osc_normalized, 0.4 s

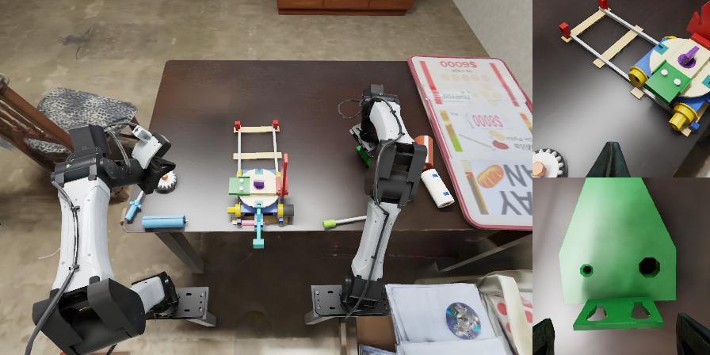R 476 -371 73, 12 -25 -96, -93 -37 -2, 75. L 290 225 248, 55 -56 -62, -71 -70 0, 0. Camera -98 -2 843, 51 -2 -86, -2 -100 2

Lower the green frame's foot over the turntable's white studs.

[-0.002, -0.004, -0.010, 0.002, 0.001, -0.001, -0.52, -0.004, -0.001, -0.002, -0.002, 0.005, 0.000, 1.00]
